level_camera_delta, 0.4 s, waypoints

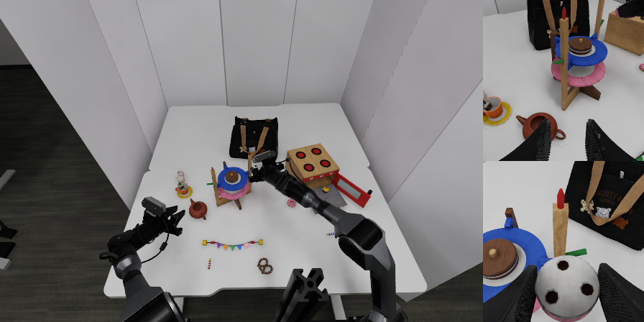R 53 722 637, -37 51 78, 90 -2 44, 47. L -228 707 432, 46 44 77, 86 1 -51, 26. Camera 961, -1 73 68, 100 2 0

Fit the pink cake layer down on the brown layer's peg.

R421490476498495502490 L500500500500500500501
